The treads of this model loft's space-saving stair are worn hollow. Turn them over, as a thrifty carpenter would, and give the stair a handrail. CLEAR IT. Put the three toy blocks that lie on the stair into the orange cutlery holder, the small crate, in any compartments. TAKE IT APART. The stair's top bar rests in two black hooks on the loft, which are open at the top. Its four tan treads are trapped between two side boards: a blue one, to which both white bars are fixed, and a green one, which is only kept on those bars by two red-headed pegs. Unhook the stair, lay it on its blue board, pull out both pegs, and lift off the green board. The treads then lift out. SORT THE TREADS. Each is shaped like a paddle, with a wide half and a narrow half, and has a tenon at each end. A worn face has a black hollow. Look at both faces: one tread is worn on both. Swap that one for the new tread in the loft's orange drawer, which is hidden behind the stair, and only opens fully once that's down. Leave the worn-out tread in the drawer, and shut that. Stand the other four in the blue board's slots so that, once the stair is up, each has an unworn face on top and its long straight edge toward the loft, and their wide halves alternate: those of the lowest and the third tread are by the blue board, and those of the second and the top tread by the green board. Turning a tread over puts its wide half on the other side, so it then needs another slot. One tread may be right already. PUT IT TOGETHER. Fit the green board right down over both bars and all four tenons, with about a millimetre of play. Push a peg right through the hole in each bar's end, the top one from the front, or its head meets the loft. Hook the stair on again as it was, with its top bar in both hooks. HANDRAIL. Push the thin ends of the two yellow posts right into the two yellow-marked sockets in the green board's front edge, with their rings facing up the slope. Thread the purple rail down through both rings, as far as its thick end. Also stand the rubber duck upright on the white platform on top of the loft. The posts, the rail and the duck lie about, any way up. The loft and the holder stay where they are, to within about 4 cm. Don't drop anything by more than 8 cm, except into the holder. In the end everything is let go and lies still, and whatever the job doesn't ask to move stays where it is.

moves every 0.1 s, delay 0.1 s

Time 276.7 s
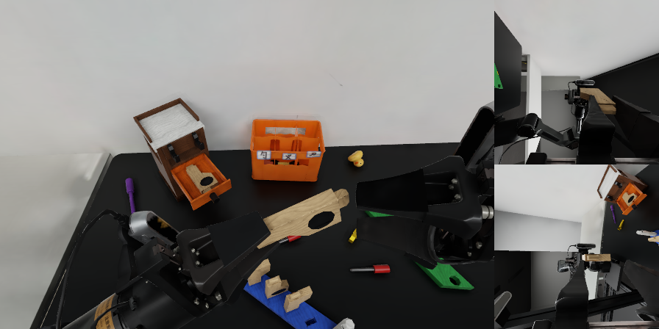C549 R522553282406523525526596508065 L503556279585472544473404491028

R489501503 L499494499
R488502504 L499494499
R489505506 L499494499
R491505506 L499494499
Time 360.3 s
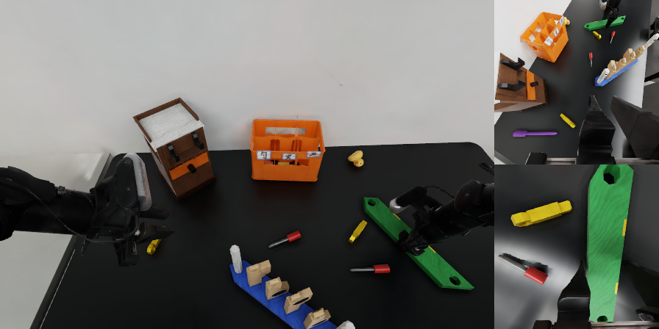C549 R591656321492599515588500548060 L461603306555578528532511406028

R500499501500500500488
R500499500500500500488
R500499500500500500488
R500499500500500500494
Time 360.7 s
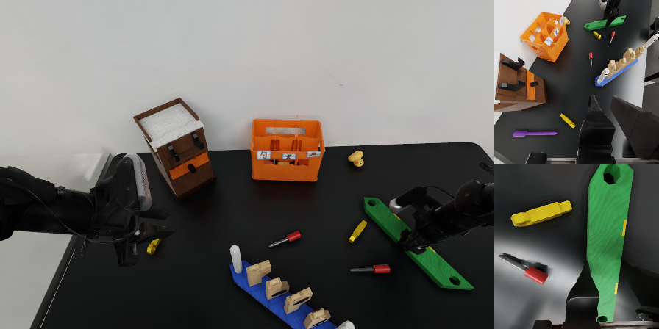C549 R591656321492599515588500548051 L461603306555578528532511406028

R500499500500500500494
R500496500500500500494
R500493500500500500504
R497484501
R495474502
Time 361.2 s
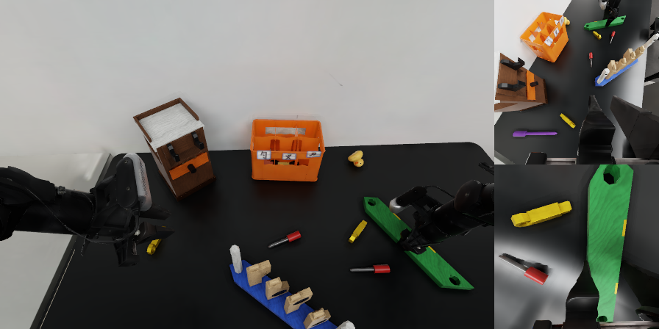C549 R591655321492598516588500548051 L461603306555578528532511406028

R481469504500496501500
R470467507500494501500
R461471508500493501500
R459476506500493501500
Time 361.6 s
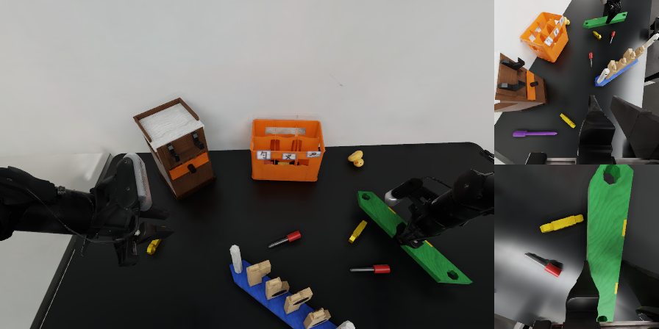C549 R584647321490598514586501551051 L461603306555578528532511406028

R459479505500493501500
R473485505500496500500
R473484504501496500500
R470483502501495500500
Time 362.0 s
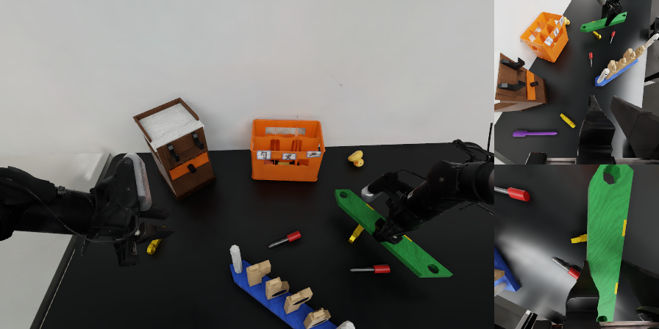C549 R572643321488599511582504557051 L461603306555578528532511406028

R463480500501494500500
R473484501501496500500
R473483499501496500500
R470482497501496500500
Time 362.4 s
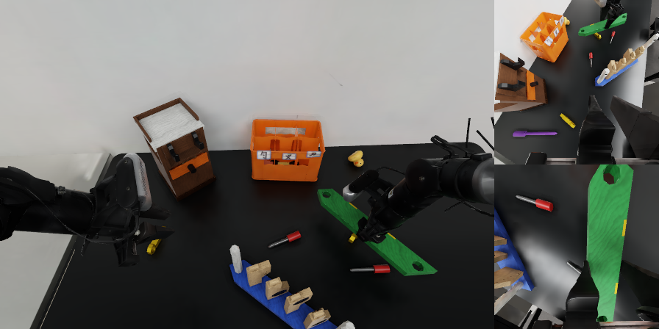C549 R561640320487599510578505562051 L461603306555578528532511406028

R464479496501494500500
R474483498502496499500
R475482495502496499500
R472481492502496499500
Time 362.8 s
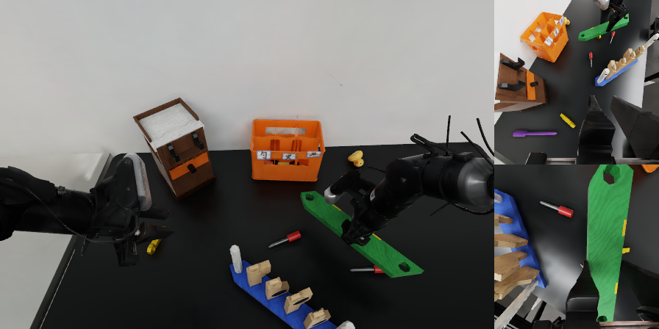C549 R551636317486599508575505566051 L461603306555578528532511406028

R465478490502495500500
R475482495502497500500
R476482492502497500500
R473480489502496500500
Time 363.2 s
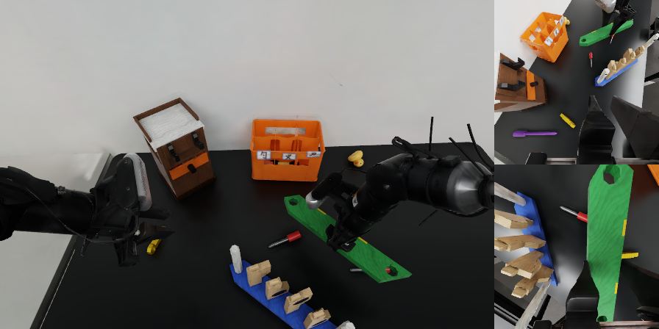C549 R542632313487599507571505570051 L461603306555578528532511406028

R467477485502495500500
R476481491502497500500
R478481489502497500500
R477479485503497500500
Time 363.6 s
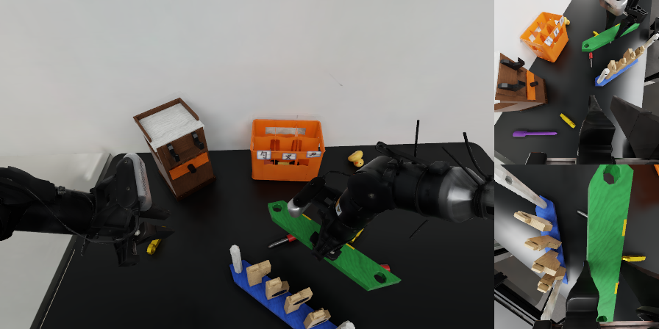C549 R533628308487599506568505573051 L461603306555578528532511406028

R471476480503496500500
R479480487503497500500
R480480486503497500500
R479479482503497500500
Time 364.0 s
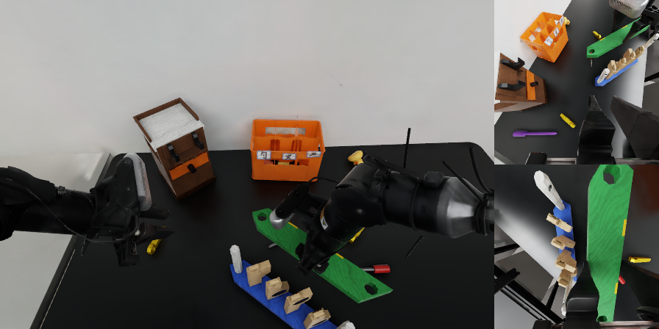C549 R525624301487599506564504576051 L461603306555578528532511406028

R476476478503497501500
R482479485503498501500
R485482487503498501500
R487484488503498501500
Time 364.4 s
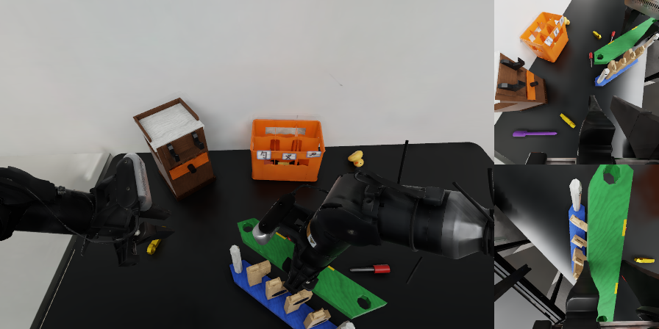C549 R519620293487599507561503579051 L461603306555578528532511406028

R488484488503499501500
R489484490503499501500
R491485493503499501500
R493487497503499501500
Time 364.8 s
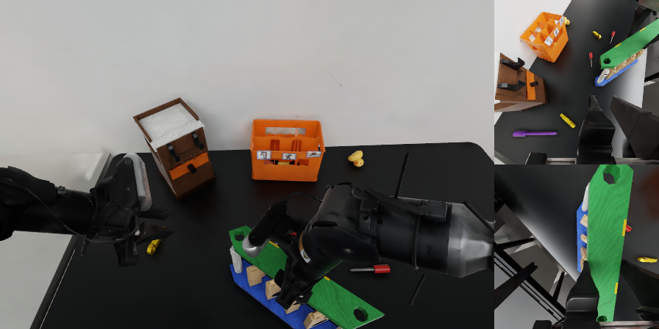C549 R515618288487599507560502580051 L461603306555578528532511406028

R494490498503500501500
R495493499503500501500
R495495498503500501500
R496495499503500502500
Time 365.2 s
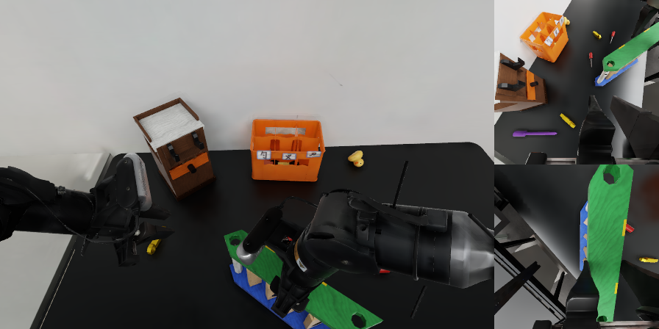C549 R514617286487599508559501581051 L461603306555578528532511406028

R497497502
R498500503
R499499504
R499498504
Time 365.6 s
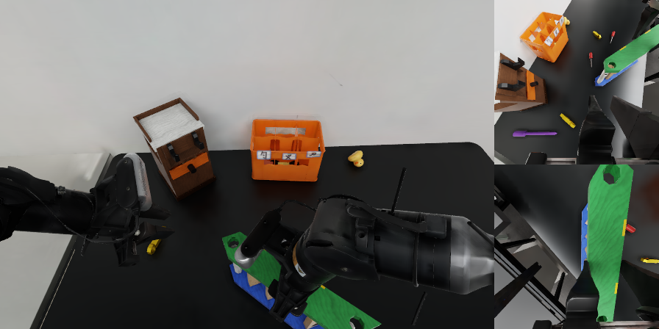C549 R513618285487599508559501581051 L461603306555578528532511406028

R499496504
R499496504
R499496504
R499496504
R499496504
R499496503
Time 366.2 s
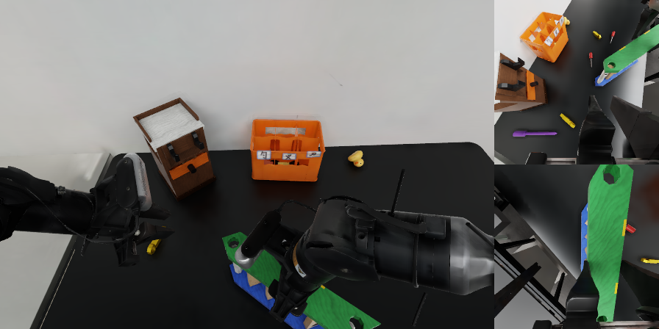C549 R513618286487599509559501581051 L461603306555578528532511406028

R499497502
R499497501
R499498501
R499498501
R499498501
R499498500
R499498501
R499498501
R499498501
R499498501
R499498501
R499498501
R499499500
R500501500
R499505501
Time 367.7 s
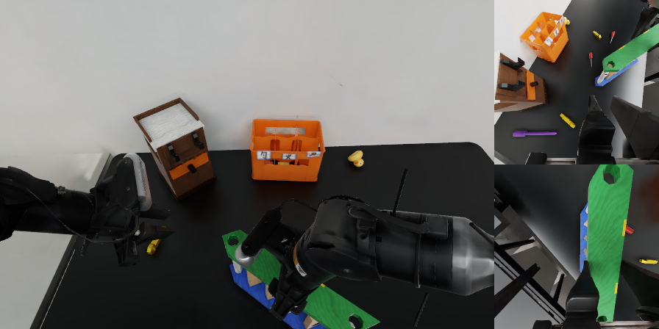C549 R513617286486598510559500581051 L461603306555578528532511406028

R499508500
R500512500
R502515499498501499500
R502516499
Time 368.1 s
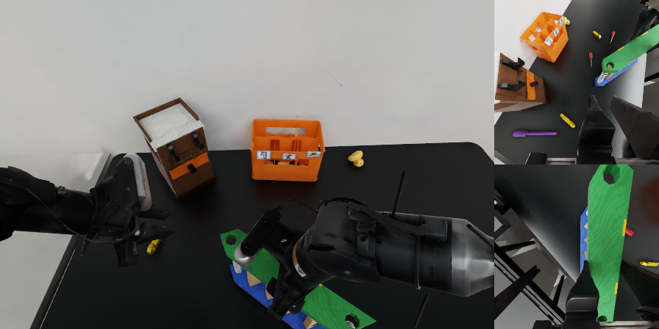C549 R512618287484598511559501581051 L461603306555578528532511406028

R502515499
R502513498
R502513499
R502513499
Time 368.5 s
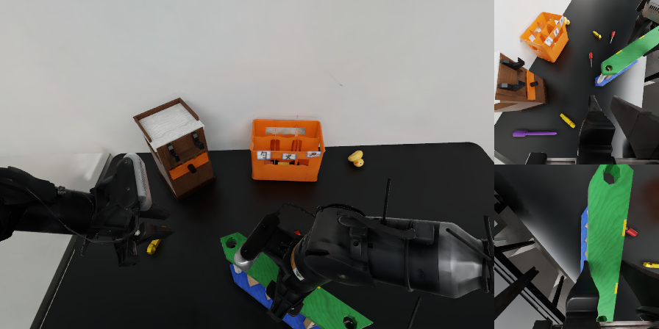C549 R512621286484598511558501581051 L461603306555578528532511406028

R503511499
R502510499
R501509500
R501508500
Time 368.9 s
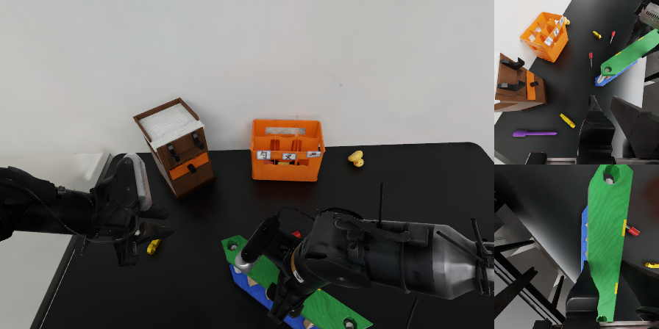C549 R512623286485598510558501581051 L461603306555578528532511406028

R501508500
R501507500
R501507500
R501506500
R501506500
R501506500
R501506500
R501506500
R501506500
R501504500
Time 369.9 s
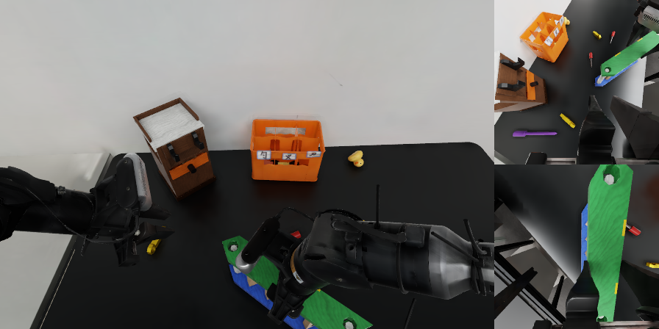C549 R512624286485598510559501581051 L461603306555578528532511406028

R501503500
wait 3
R501501499
R501502499
R501505499
R500507499500500500500
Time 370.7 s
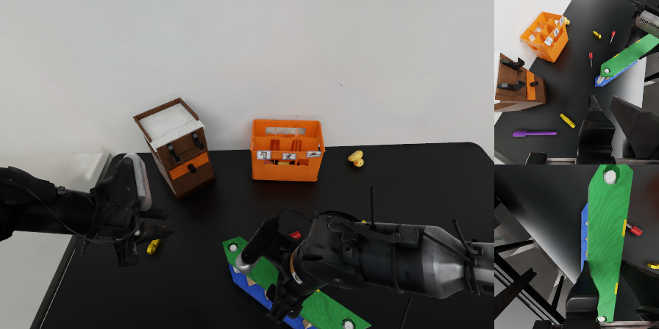C549 R512625286485598510559501581051 L461603306555578528532511406028

R500509499
R500509500
R501506500
R501505500
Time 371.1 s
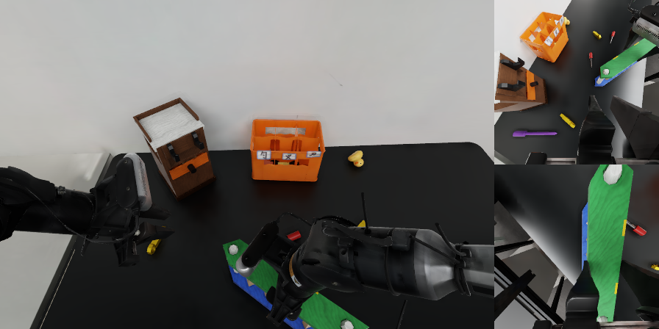C549 R512628286485598509559501581051 L461603306555578528532511406028

R501505500
R501505500
R501504500
R501502500
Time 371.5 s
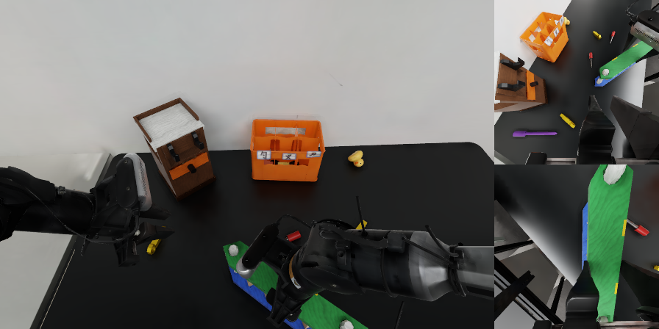C549 R512630286485598509559502581051 L461603306555578528532511406028

hold
hold
hold
R501501500
R501501500
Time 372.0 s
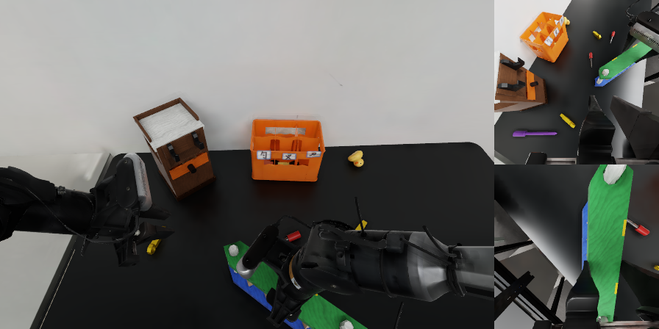C549 R512630286485598509559501581051 L461603306555578528532511406028

R500503500
R500504500
R500504500
R500503500
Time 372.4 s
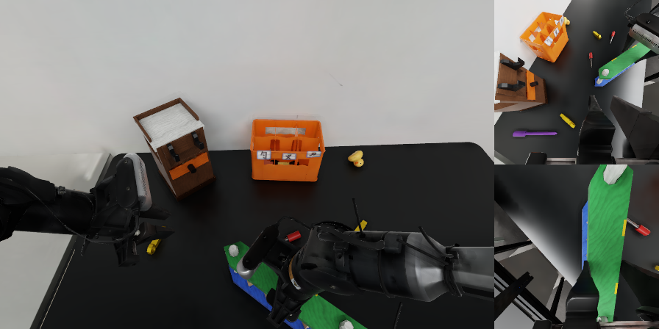C549 R512631286485598510559501581051 L461603306555578528532511406028

R500503500
R500503500
R500503500
R500503499
R500502499
R500502499
R500502499
R500502499
R500502499
R500502499
R500502500
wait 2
R500502500501500500517 L500500500500500500540
R500502499501500499517 L500500499500500500540
R501500500500500499511 L500500500500500500526
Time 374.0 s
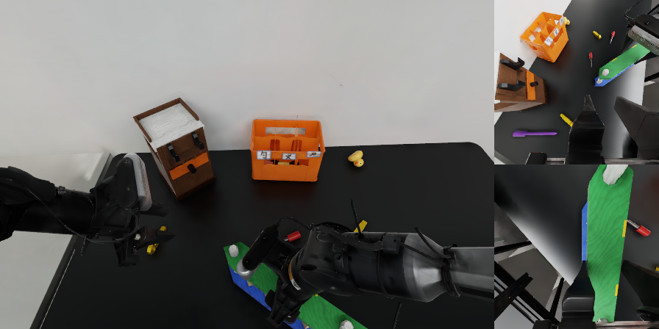C549 R512632286485598510559501580061 L461603306555578528532511406051

R501497500 L500500500500500500507
R501496499
R501495499
R501495499
R502489499
R502484498
R504475500500497499500
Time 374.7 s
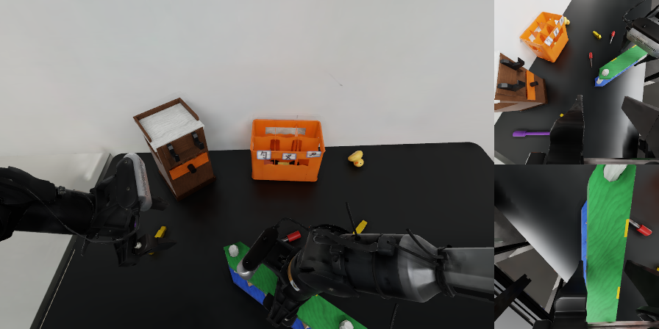C549 R512632286485598510560501580067 L461603306555578528532511406068

R505466503499495499500
R506468511498489499500 L505500499499502500500
R508475518496484498500 L509501499498504501500
R510483523495479498500 L519502499496510503500
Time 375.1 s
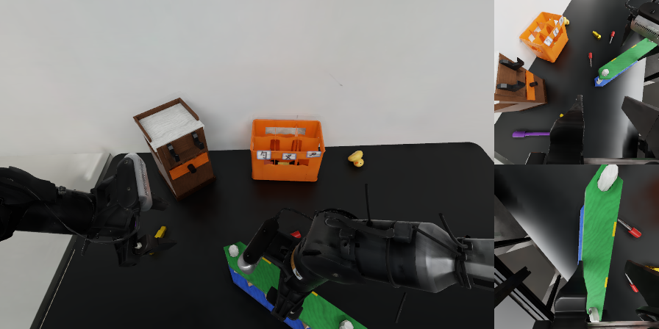C549 R514626289486599509553500585067 L462603306556579527531510406068

R509487526495476499500 L528502500496514505500
R509490526495475501500 L536502499496518507500
R509490526494474502500 L540503497495519508500
R509491525495475504500 L542504495496519508500
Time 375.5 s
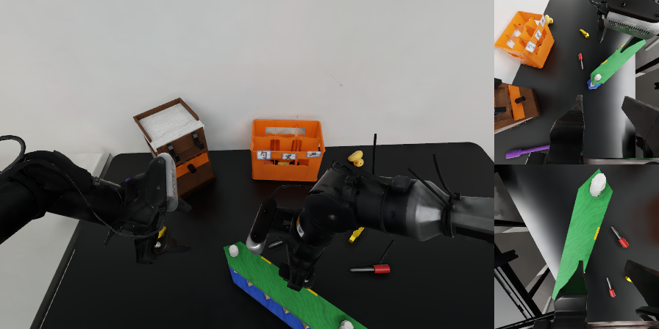C549 R516624298486599501531504595067 L471605305555583513515506401068

R508492524496476505500 L542505493497519508500
R506493515497482504500 L531503494498514506500
R505499516498483505500 L531503493499513506500
R505505518498482507500 L534503491499514507500
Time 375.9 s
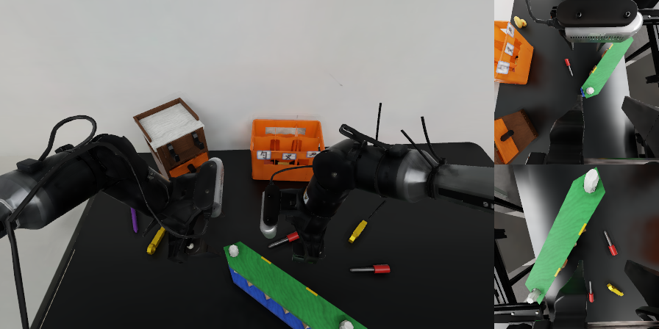C549 R519625307482598494508507599067 L484607303549587499495502400068

R504506518499484507500 L533503491500513506500
R505509521500484507500 L534504489500513506500
R505511524502484508500 L535505487501513507500
R504512525503485509500 L535504486502513507500
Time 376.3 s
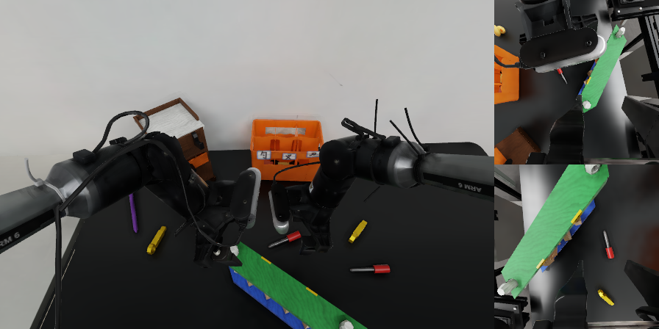C549 R522631312479597489491510599067 L495609299542591491480500402068

R505513525504486509500 L535504483502513506500
R506513525504487509500 L536504482503513506500
R506513525504487509500 L536505481503513505500
R503512520504490508500 L536505478503512505500
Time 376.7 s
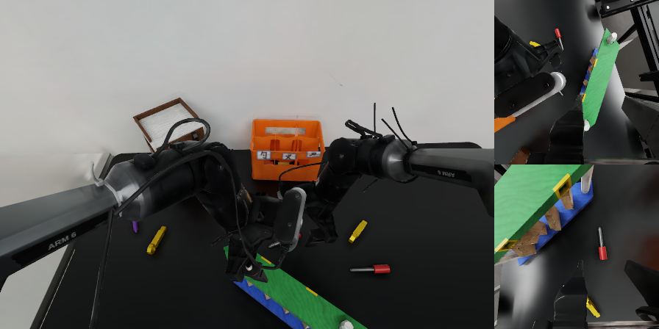C549 R525639320473596488476506597067 L506612293533593486465499406068

R499512515503492506500 L535505476504512505500
R496511511503494505500 L535504476504512505500
R494507507502496504500 L533505476504511504500
R494502505501498504500 L529506478504510503500
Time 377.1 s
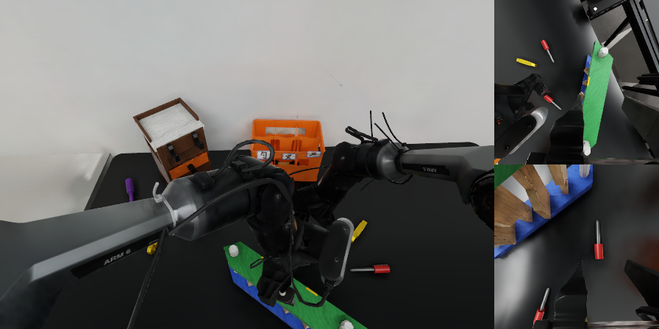C549 R527646324470595489468501595067 L518615285525596485452499412068

R494498502500499503500 L524505480504508502500
R494496501 L520503485504506501500
R495494501 L516504490503504500500
R495492501 L514505494503503499500
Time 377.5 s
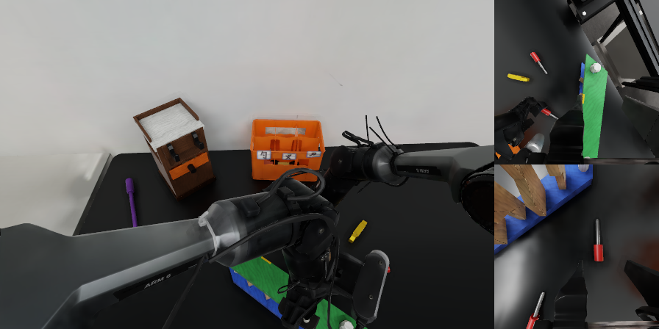C549 R526649325470595489467500594067 L524618278519597485444498417068

R495491500 L512506496502503499500
R495491500 L512504498503502498500
R495491501 L511503499503501498500
R495491500 L510501500503501497500
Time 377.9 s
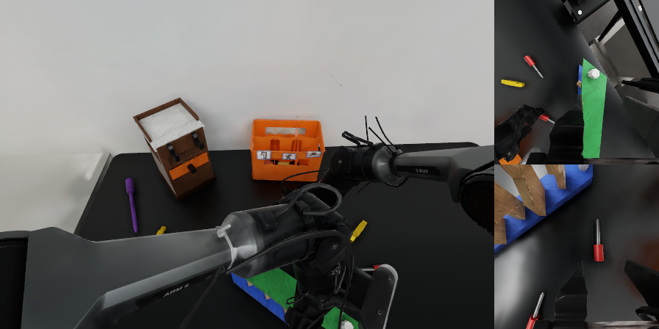C549 R526649325470595489467500594067 L526621275516597485442497419068

R495491500 L509502501502501497500
R495491500 L508504501502501497500
R495491500 L507505501
R495491500 L506503500
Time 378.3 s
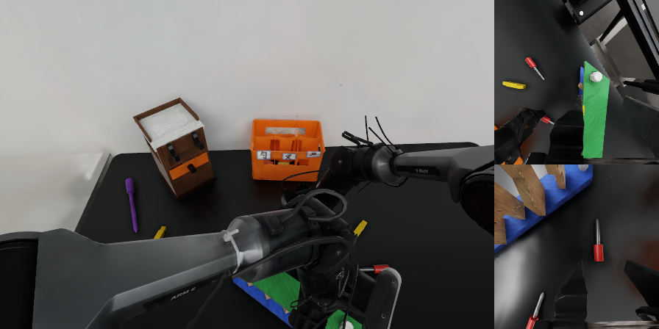C549 R526649325469595489467500594067 L527622275517597486442498419068

R496491500 L505501500
R497492500 L504499500
R498494500 L504499500
R498495500 L504499500
